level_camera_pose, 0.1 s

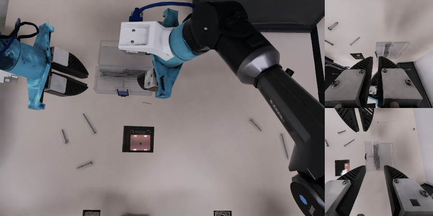R -43 591 261, -49 86 13, 9 -10 99, 49. L -180 605 232, 55 84 2, 3 -5 100, 15. Camera 692, -1 96 27, 100 1 0
R489648315451586513509490599049 L455651308555584502503495600015

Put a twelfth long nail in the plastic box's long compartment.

done
